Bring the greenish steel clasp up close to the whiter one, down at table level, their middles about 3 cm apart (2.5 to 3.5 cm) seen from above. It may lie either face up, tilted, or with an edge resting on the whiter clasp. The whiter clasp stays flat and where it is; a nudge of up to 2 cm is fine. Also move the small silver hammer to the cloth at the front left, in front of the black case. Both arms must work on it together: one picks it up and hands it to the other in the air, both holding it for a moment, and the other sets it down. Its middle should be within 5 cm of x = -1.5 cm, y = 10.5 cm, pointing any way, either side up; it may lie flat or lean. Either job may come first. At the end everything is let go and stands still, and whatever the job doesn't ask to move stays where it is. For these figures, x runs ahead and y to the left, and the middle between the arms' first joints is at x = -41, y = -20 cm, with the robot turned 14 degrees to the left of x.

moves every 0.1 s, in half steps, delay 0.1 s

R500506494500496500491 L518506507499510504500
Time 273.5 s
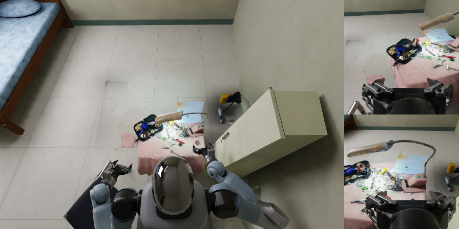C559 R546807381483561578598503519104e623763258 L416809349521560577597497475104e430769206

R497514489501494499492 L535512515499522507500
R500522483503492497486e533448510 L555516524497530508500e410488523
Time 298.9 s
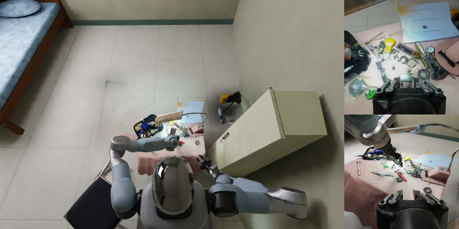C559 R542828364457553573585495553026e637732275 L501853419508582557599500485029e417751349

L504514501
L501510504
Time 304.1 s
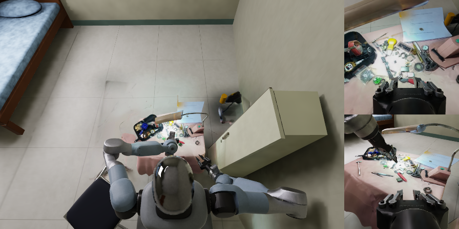C559 R542828364457553573585495553026e637732275 L499840406508581558599501486038e408751345

hold
hold
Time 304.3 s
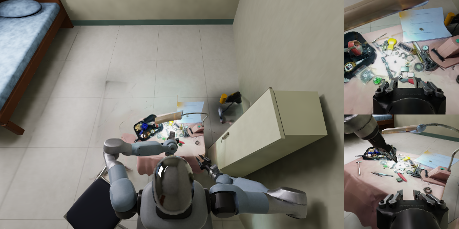C559 R542828364457553573585495553026e637732275 L499840406508581558599501486038e408751345

done
